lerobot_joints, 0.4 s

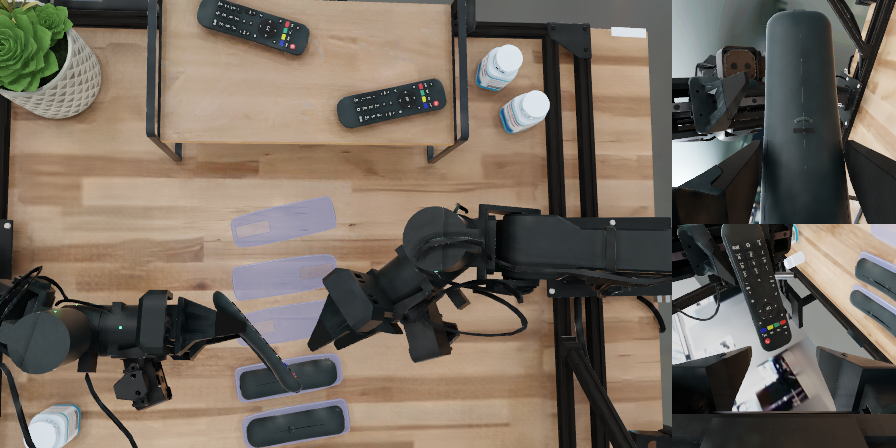R joints -4 83 53 4 -41 -83, -85 -42 239, -60 72 -34, -12 -50 -86, 61. L joints -17 83 24 60 -17 78, -71 62 219, -1 -100 0, -21 0 -98, 42. Camera -1 3 851, 8 -9 -99, -1 -100 9
{"right_j1.pos": -3.5, "right_j2.pos": 83.1, "right_j3.pos": 53.1, "right_j4.pos": 3.5, "right_j5.pos": -40.6, "right_j6.pos": -83.3, "right_grip.pos": 77, "left_j1.pos": -17.0, "left_j2.pos": 82.7, "left_j3.pos": 23.7, "left_j4.pos": 60.1, "left_j5.pos": -16.8, "left_j6.pos": 78.1, "left_grip.pos": 53}

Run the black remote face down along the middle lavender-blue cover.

{"right_j1.pos": -2.2, "right_j2.pos": 81.8, "right_j3.pos": 46.2, "right_j4.pos": 10.4, "right_j5.pos": -35.0, "right_j6.pos": -71.8, "right_grip.pos": 25, "left_j1.pos": -23.0, "left_j2.pos": 79.1, "left_j3.pos": 25.7, "left_j4.pos": 45.3, "left_j5.pos": -29.0, "left_j6.pos": 64.2, "left_grip.pos": 0}
